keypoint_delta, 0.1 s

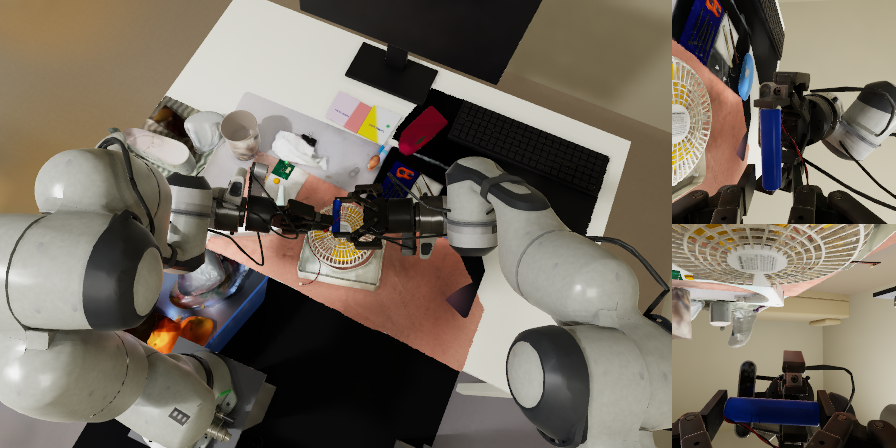R 0 932 345, -98 18 4, -4 0 -100, 76. L -22 917 327, 98 20 -7, 20 -98 4, 34. Camera 1102, 0 94 33, 100 0 0

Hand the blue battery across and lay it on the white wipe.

R500500500499500462501500538 L517506505499507504500498504
